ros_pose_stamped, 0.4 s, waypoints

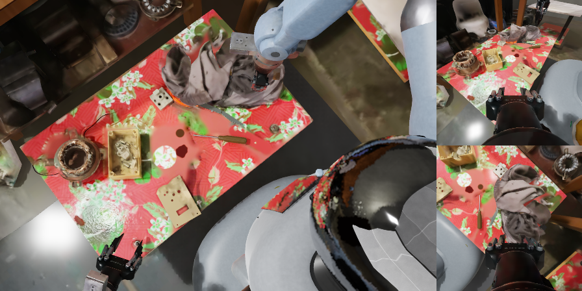R 387 -217 109, 5 3 -100, 69 -72 1, 42. L 265 284 89, 37 -55 -75, -83 -56 -1, 49. Camera 113 129 1287, 17 -13 -98, -62 -78 0
right_pose: {position: {x: 0.3867, y: -0.2173, z: 0.1091}, orientation: {x: -0.928, y: -0.372, z: -0.029, w: 0.006}}
right_gripper: {position: 0.0415}
left_pose: {position: {x: 0.2647, y: 0.2841, z: 0.0888}, orientation: {x: 0.824, y: -0.441, z: 0.316, w: 0.165}}
left_gripper: {position: 0.0487}

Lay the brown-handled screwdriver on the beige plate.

right_pose: {position: {x: 0.3522, y: -0.1644, z: 0.0991}, orientation: {x: -0.926, y: -0.373, z: -0.049, w: 0.022}}
right_gripper: {position: 0.0423}
left_pose: {position: {x: 0.2652, y: 0.2833, z: 0.0889}, orientation: {x: 0.824, y: -0.440, z: 0.316, w: 0.165}}
left_gripper: {position: 0.0500}
